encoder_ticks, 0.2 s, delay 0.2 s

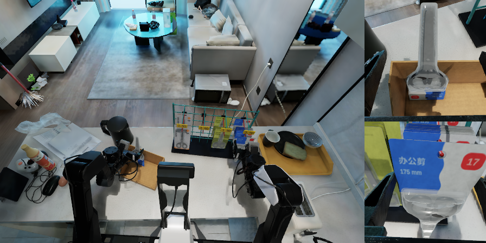R joints 6 98 -22 -84 -9 0, 438 -312 284, 98 -5 -18, -5 -100 0, 83. L joints -5 107 -24 -76 -11 8, 435 259 193, 88 -29 -39, -31 -95 0, 100. Camera -43 -19 1051, 62 2 -79, 6 -100 1
2120,3165,1796,1095,1942,2048,83,1987,3263,1775,1180,1926,2135,100

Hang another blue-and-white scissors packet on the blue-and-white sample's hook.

2119,3167,1791,1099,1942,2049,43,1992,3265,1771,1190,1923,2137,101
